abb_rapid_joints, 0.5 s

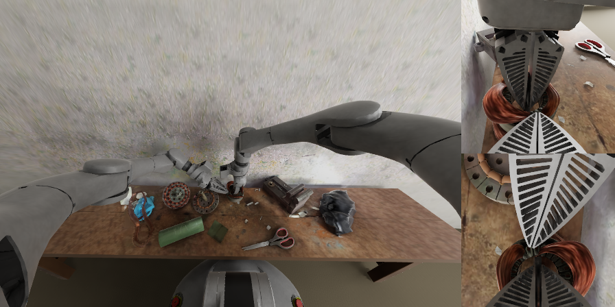R joints 45 -14 -116 -83 48 -50 37, 547 4 49, 13 9 -99, 99 8 13, 4. L joints -18 34 100 -41 -53 -23 -73, 537 58 65, -12 -78 -61, -99 15 0, 0. Base. Camera 41 26 638, 84 1 -54, 1 -100 0
T_ROB_R: MoveAbsJ [44.9,-14.3,-115.7,-82.6,48.2,-49.7,37.3], vmax, fine, tool0;
T_ROB_R: g_MoveTo 3.8;
T_ROB_L: MoveAbsJ [-18.1,34.3,99.6,-41.4,-53.0,-22.7,-72.9], vmax, fine, tool0;
T_ROB_L: g_MoveTo 0.0;
Set_base [0.0,0.0,0.0];

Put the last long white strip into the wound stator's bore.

T_ROB_R: MoveAbsJ [44.8,-14.0,-115.8,-81.9,48.1,-49.3,37.9], vmax, fine, tool0;
T_ROB_R: g_MoveTo 18.8;
